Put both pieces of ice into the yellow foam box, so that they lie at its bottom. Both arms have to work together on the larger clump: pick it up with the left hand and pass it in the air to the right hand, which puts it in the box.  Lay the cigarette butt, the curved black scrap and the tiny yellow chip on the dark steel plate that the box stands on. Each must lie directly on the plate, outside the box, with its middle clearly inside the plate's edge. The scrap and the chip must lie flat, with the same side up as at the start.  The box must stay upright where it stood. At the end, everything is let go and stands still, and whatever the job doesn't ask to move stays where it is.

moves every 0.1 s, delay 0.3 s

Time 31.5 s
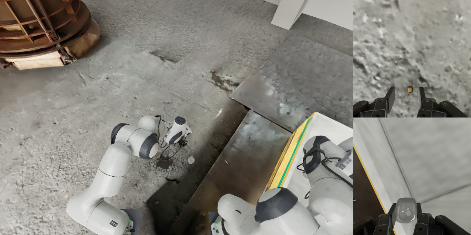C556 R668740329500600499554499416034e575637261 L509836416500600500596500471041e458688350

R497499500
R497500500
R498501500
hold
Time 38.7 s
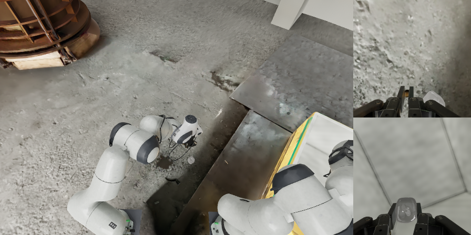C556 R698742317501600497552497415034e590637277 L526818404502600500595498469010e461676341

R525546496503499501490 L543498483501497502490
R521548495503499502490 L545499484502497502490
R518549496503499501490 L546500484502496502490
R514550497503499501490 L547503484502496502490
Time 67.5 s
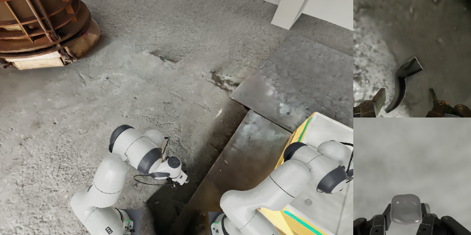C556 R725804332482597484553496415046e634680319 L499835349499600499518499402070e465666330

R500517493504499502490
R501514493504499502490
R501513493504499502490 L500498500
R500513493504499502490 L499497500
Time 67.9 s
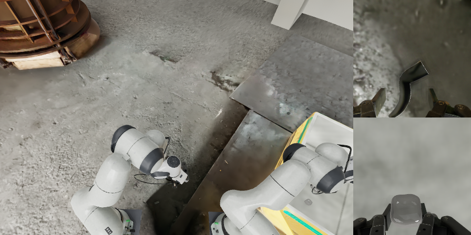C556 R724813332482597484553496415046e636684320 L500837351501600500518500402070e466668331

R500513493504499502490 L499498500
R500513493504499502490 L499498500
R500510493503499502490 L499498500
R500508492503499502490 L499498500
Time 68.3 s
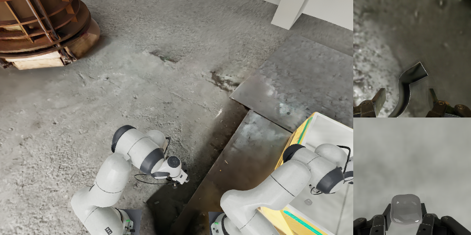C556 R725816332482597484553496415046e637686320 L500837351501600500518500402070e466668331

R500505492503499502490 L499498500
R500504492504499502490 L499498500
R499503492504499502490 L499498500
R499503492504499502490 L499498500
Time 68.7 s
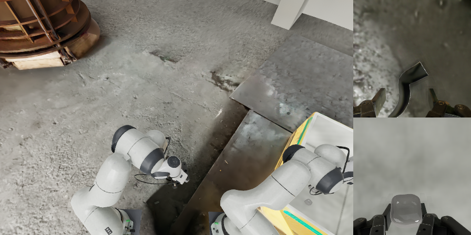C556 R725818332482597484553496415046e638687320 L500837351501600500518500402070e466668331

R499502492503500502490 L499498500
R498502494 L499498500
R497501498 L499498500
R496500501 L499498500
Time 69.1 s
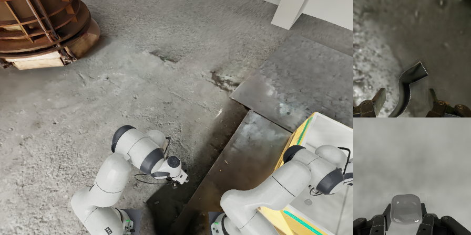C556 R725818331481597486554498416046e638688319 L500837351501600500518500402070e466668331

R496500502 L499498499
R497499501 L499498499
R498499500 L498499499
R498499499 L498499498
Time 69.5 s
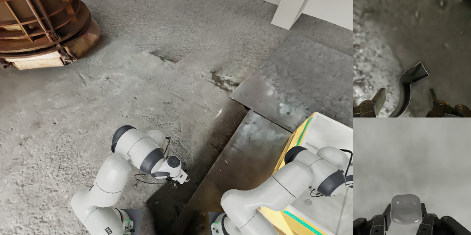C556 R725819330481597488554500416046e639688318 L500837351501600500518500402070e466668331

R498498499 L498499498
R499498499 L498500498
R499498499 L498499499
R500498499 L499499499
R500498499
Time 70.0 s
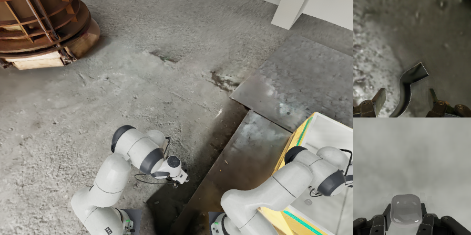C556 R725819330480597488554500416046e639688318 L500836351501600500518500402070e466668331

R500498499
R500498499
hold
hold
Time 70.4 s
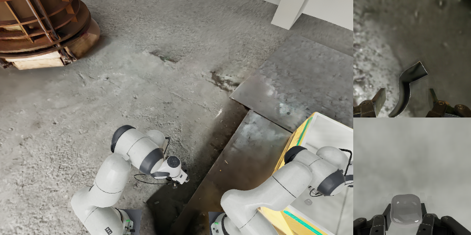C556 R725819330480597488554500416046e639688319 L500836351501600500518500402070e466668331

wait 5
L501501500
L502502501
L502502501
L502502501
L502502501
L502502501
L502502501
L502502501
L502502501
L502502501
L501502501
L501502501
L501502501
L501502501
L501502500
L500502500
L500503499
L500504499
L500504500
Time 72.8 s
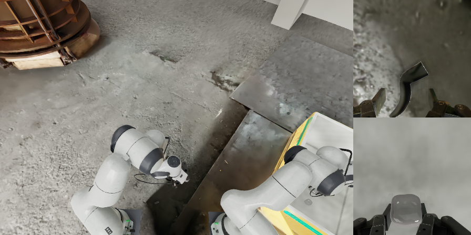C556 R725819330480597487553500415046e639687319 L500836351501600500518500402070e465668331

L501503500
L501502500
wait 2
L501501500500500500460
L501501500500500500460
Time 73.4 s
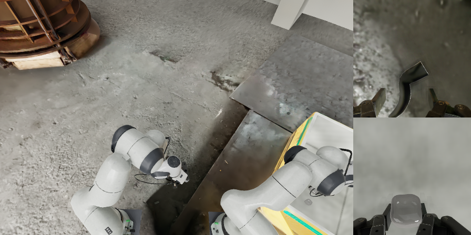C556 R724819330480597487553500416046e639687319 L500837351500600500518500402070e466668331

L501501500500500500460
L501501500500500500460
L500500500500500500462
L500500500500500500472
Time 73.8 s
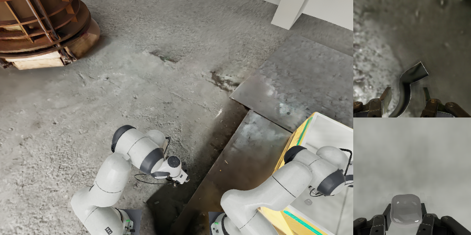C556 R724819330480597487553500416046e639687319 L500837351500600500518500402045e466668331

L500500500500500500480
L500500500500500500480
L500500500500500500480
hold
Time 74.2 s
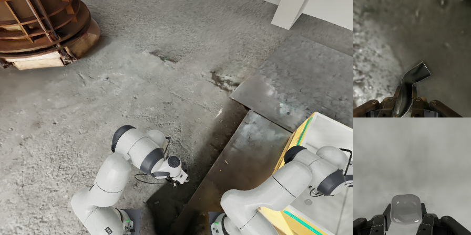C556 R724819330480597487553500416046e639687319 L500837351500600500518500402019e466668332

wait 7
R500500500500500500529
R500499500500500500529
R500478500500500500529 L501478499
R500457500500500500523 L502456499
R500444500500500500510 L509445498
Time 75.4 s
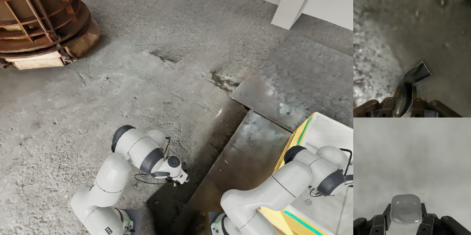C556 R724819330480597487553500415049e639687319 L500837351500600500518500402019e465668331

R499438497 L511438498
R497440494 L517446496
R495446492497498499500 L523459492
R495451491496498499500 L528470489
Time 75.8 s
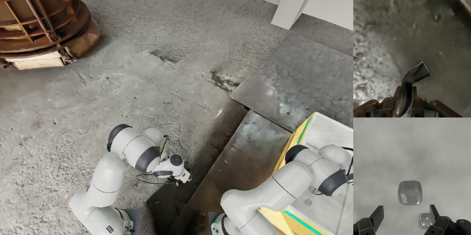C556 R725809332480597490553502415075e637683317 L505831351501600499518499402019e462664330

R495453491495498499500 L534481489
R496453491495498499500 L539488493501500502490
R497453492495498499500 L542492497502500502490
R498452492496498499500 L546495497502499502490
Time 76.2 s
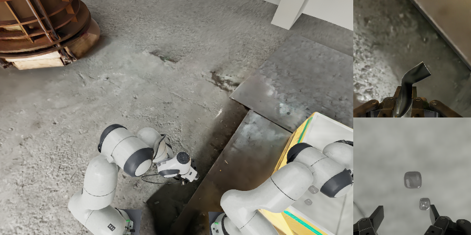C556 R726792332480598492552504415075e633674314 L514820348502600499518499402019e458657325

R499451492496499499500 L548498496501498502490
R501450492496499498500 L549500496501498502490
R502450493496499498500 L549501497501498502490
R503450494495498498500 L549501498501497502490
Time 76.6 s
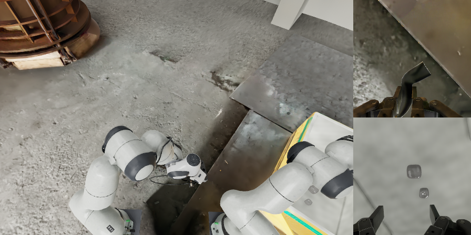C556 R724778332479597491553504415075e629667312 L527817345501600500516500401019e461658323

R503451494495498498500 L549501498501497502490
R504454494495498498500 L550500499501497502490
R505458494495499498500 L550500499501497501490
R505461494495499498500 L550500499501497501490
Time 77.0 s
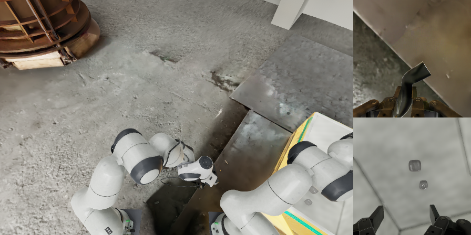C556 R724763332479597492553504415075e626662309 L541816342500600501515501401019e467662322

R505466494495499498500 L548506500501497501490
R506471494495499498500 L544510501501497502490
R506480494495499498500 L533511503501497502490
R506486494495499498500 L523517505501497501490
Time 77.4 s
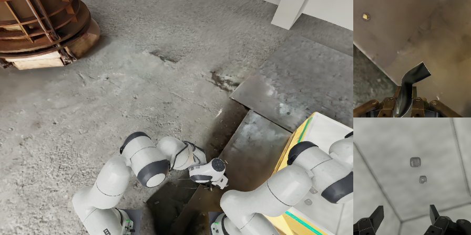C556 R723750332479597492553504415075e624660308 L555816339500600501515501401019e474667321

R506489494495499498500 L515520507501497501490
R506491494495499498500 L509520509502497501490
R506493493496499498500 L505518510502497501490
R506495493496499498500 L504515511503497501490
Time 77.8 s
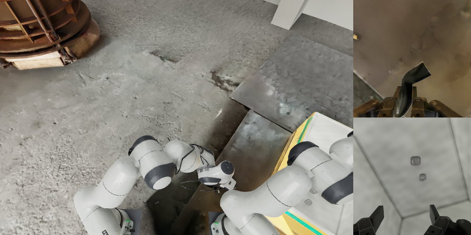C556 R723744332479597491553504415075e624659307 L565819336499600500515500401019e480673321

R506496493496499498500 L504512511503497500490
R505497493496499498500 L503510511503497500490
R505497494496499498500 L503506511503497500490
R504498495496499498500 L503506511504498500490
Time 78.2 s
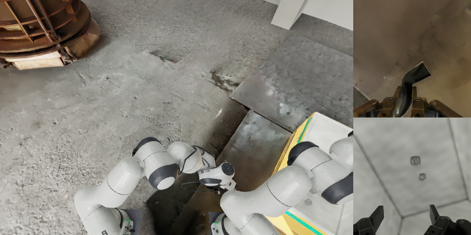C556 R723742332479597491553504415075e624659307 L566825336498600499515499401019e482678322

R503498497 L504506511504498499490
L504507510504498499490
L503506510504498499490
L503504511504498500490
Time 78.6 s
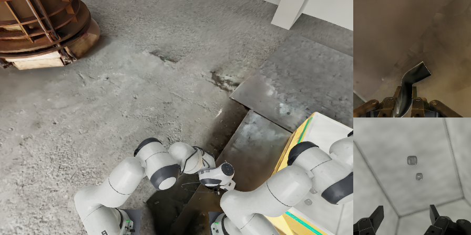C556 R724741330480597489553501415075e624659307 L566828336498600499516499401019e483680323

L503501511504498500490
L503499512504498500490
R501502500 L502499512504498500490
R501502500 L502499511504498500490
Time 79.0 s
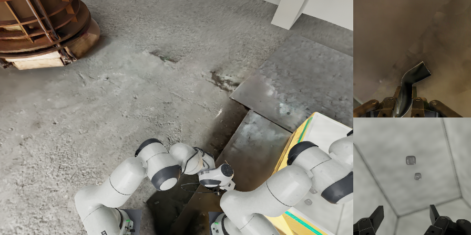C556 R725741330481597487554499416075e623659307 L566830336498600499516499401019e484681322

R500502500 L501499510503499500490
R500502500 L501500506
L500500503
hold
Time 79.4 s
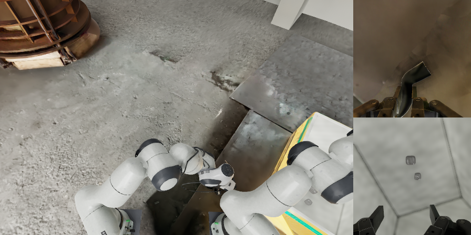C556 R725741330481597487554499416075e623659307 L567830337498600501517501402019e484682322

hold
hold
hold
hold
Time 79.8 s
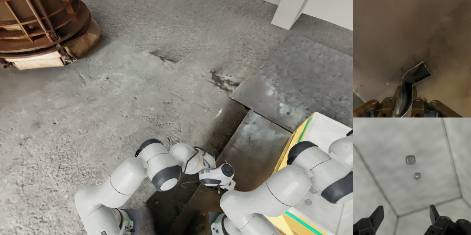C556 R724742330481597487554499416075e624659308 L567830339498600502518502402019e484682322

L500499500500500500518
L500499500500500500518
L497479502500500500518
L495459503500500500511
L483442510
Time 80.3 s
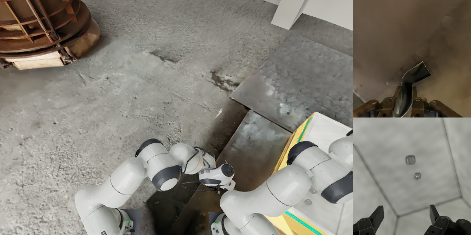C556 R724742330481597487554499416075e623659308 L567830339498600502518502402023e484681322

L470430514
L452431518
L439437520497501501500
L431445520497501501500
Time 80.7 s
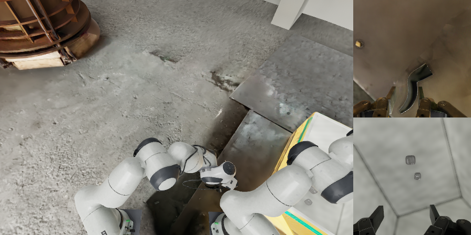C556 R724742330481597487554499416075e623659308 L568822342499600504518504402037e482677322

L429450519496501501500
L430452517496501501500
L432453516497501501500
L433452516497501501500
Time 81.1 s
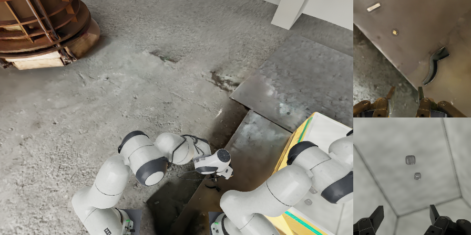C556 R724742330481597487554499416075e623659308 L557805353499600505519505402037e470664322

L433451516
L444459510
L455468503
L468478495
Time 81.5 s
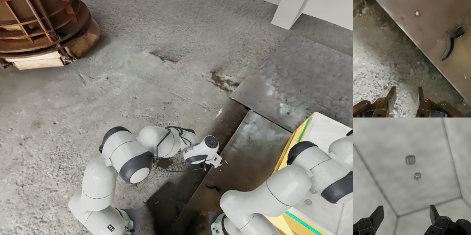C556 R724742330481597487554499416075e623659308 L541793364498600504519504402037e458654320

L477485490498502499500
L484491488497502499500
L488494488497501499500
L490495488
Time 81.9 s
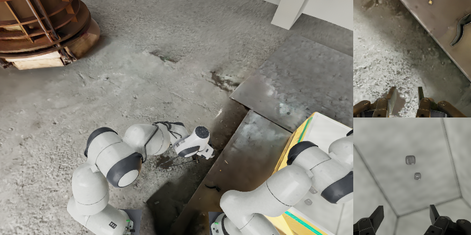C556 R725742330481597487554499416075e623659308 L530784370498600504519505402037e450648316

L491495489
L491495489
L491495489
L491495491
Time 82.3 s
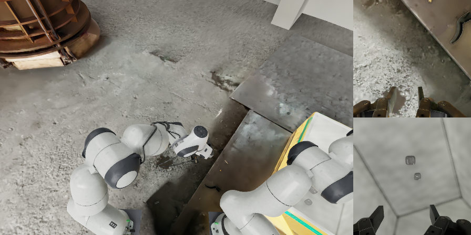C556 R725742330481597487554499416075e623659308 L529783370498600504519504402037e449647314

L493495494
L496496497
L499498499
hold
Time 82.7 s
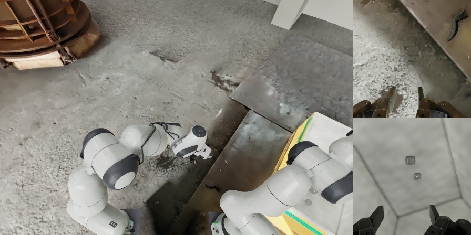C556 R725742330481597487554499416075e623659308 L527783368499600502518502402037e448646313

L502502500
L502502501
L502502501
L502502501
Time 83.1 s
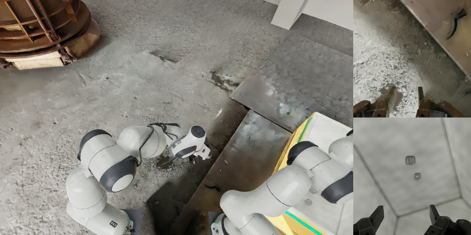C556 R725742330481597487554499416075e623659308 L526781367499600502518502402037e447645312

L502502501
L502502501
L502502501
L502502501
L502502501
L502502501
L502502501
L502502501
L503501502
L503500502
L503499502
L502499502
L502500501
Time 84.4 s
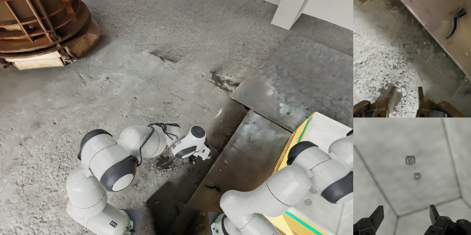C556 R725742330481597487554499416075e623659308 L525782367498600502518502402037e447645312

hold
hold
hold
hold
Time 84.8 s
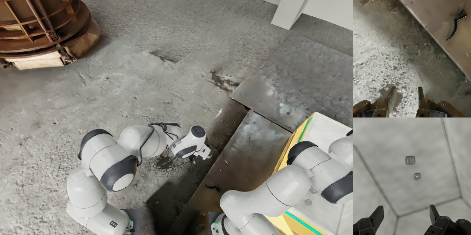C556 R725742330481597487554499416075e623659308 L526782367499600502518502402037e447645312

done
